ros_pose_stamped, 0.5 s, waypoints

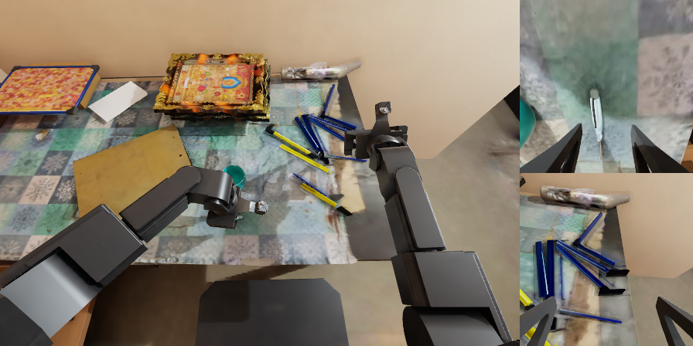R 616 -270 146, 85 -10 -51, -2 -99 15, 99. L 421 114 45, -1 -2 -100, -99 13 1, 48. Base. Camera 215 24 652, 49 1 -87, -2 -100 -2
right_pose: {position: {x: 0.6161, y: -0.2704, z: 0.1464}, orientation: {x: 0.869, y: 0.027, z: 0.490, w: 0.072}}
right_gripper: {position: 0.0991}
left_pose: {position: {x: 0.4209, y: 0.1144, z: 0.0450}, orientation: {x: 0.659, y: -0.752, z: 0.004, w: 0.010}}
left_gripper: {position: 0.0485}
base: {forward: 0.0000, left: 0.0000, turn_left: 0.000}

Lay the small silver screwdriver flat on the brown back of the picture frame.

right_pose: {position: {x: 0.6160, y: -0.2704, z: 0.1461}, orientation: {x: 0.869, y: 0.027, z: 0.489, w: 0.072}}
left_pose: {position: {x: 0.4249, y: 0.1194, z: 0.0410}, orientation: {x: 0.667, y: -0.745, z: -0.001, w: 0.001}}
left_gripper: {position: 0.0478}
base: {forward: -0.0002, left: 0.0003, turn_left: 0.000}
